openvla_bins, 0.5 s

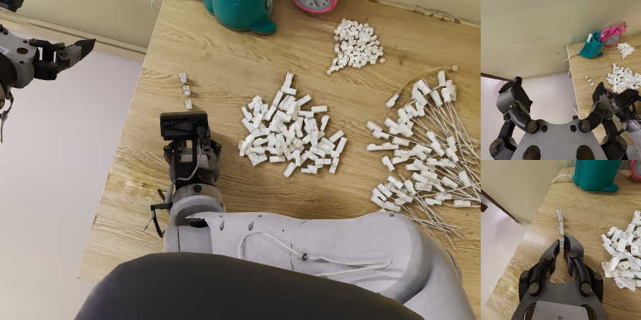R -82 -60 1030, -11 -78 61, 99 -6 10, 7. L -253 -180 813, 30 -63 71, 92 38 -4, 121. Camera 1041, 0 -18 -98

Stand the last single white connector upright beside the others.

128 124 137 140 137 107 0 128 128 128 128 128 128 255
